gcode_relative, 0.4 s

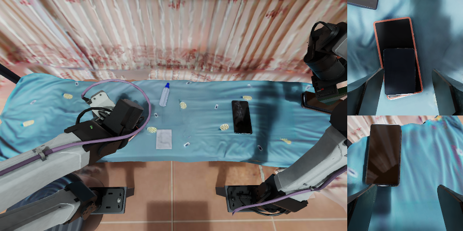R 342 -557 139, -27 -83 -49, -95 30 1, 86. L 265 201 61, 67 35 -66, 56 -82 14, 68. Camera 56 7 563, 42 0 -91, -1 -100 0

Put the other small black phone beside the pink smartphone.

T1 G91 G1 X0.0 Y0.0 Z0.0 A0.0 B0.0 C0.0 S87.0
T2 G91 G1 X-2.3 Y-3.5 Z-6.2 A0.2 B1.0 C0.5 S69.4
